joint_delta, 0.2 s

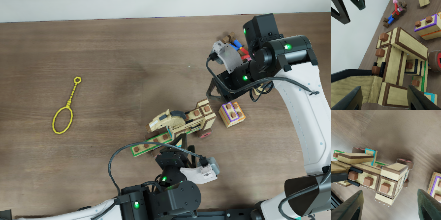R joints 10 97 100 -82 -25 -19, 322 -116 245, 10 45 -89, 54 -77 -33, 50. L joints -78 66 37 -3 -49 28, 193 -29 206, 86 -38 -35, -50 -43 -75, 43. Camera 29 31 896, 35 -1 -94, -3 -100 0

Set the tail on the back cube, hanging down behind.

R493519485526564633501 L507505515500511503500
